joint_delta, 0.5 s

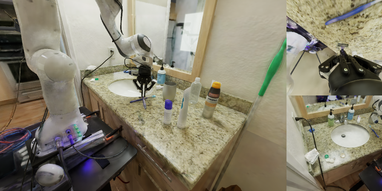R joints 4 5 -12 -136 -29 107 138, 343 -164 86, -52 -40 -76, 72 -68 -13, 11. Camera -101 -568 383, 66 60 -45, 68 -74 1

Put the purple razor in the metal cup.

R505496501506514482488490
